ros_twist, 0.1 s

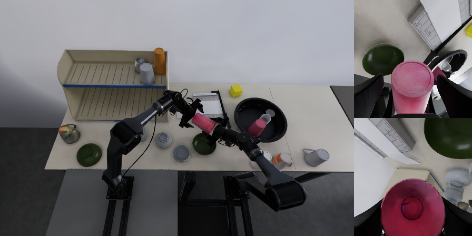R 264 -154 197, 67 49 -56, -73 54 -42, 74. L 305 -89 209, 5 -55 -84, 72 -56 41, 86. Camera -181 33 1017, 52 -2 -86, -1 -100 2

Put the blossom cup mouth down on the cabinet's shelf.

right_twist: {linear: {x: 0.000, y: 0.000, z: 0.000}, angular: {x: 0.00, y: 0.00, z: 0.00}}
right_gripper: {position: 0.033}
left_twist: {linear: {x: -0.001, y: -0.015, z: -0.018}, angular: {x: 0.00, y: 0.00, z: 0.00}}
left_gripper: {position: 0.085}
